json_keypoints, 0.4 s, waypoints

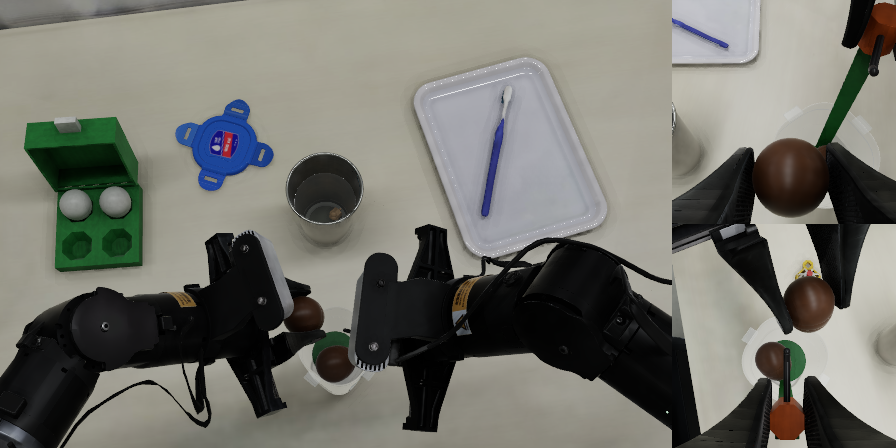R 196 -32 263, 12 52 -85, 97 -23 -1, 16. L 228 32 222, 13 -70 -70, -98 -20 2, 38. Camera 90 17 914, 31 -4 -95, -13 -99 0
{"right": {"points": [181.8, -94.3, 364.5, 178.3, -28.2, 262.8, 213.7, -36.6, 262.6]}, "left": {"points": [213.0, 115.6, 307.0, 199.9, 26.1, 223.1, 256.3, 37.6, 221.8]}}

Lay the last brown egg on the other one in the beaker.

{"right": {"points": [181.7, -94.2, 364.5, 180.6, -28.7, 262.7, 211.1, -36.0, 262.6]}, "left": {"points": [197.9, 98.4, 297.8, 183.2, 7.3, 216.8, 234.4, 13.9, 216.6]}}
